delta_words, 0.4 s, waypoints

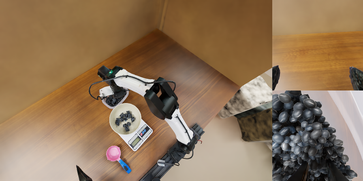R -114 724 319, -9 99 7, -36 -10 93, 19. L -273 600 -95, -58 11 81, 82 5 57, 96. Camera 766, 0 90 43, 100 0 0

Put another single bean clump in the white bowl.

R right 3 up 55 near 5 cw 9 tipleft 1 close 1 L tipaway 0 open 1
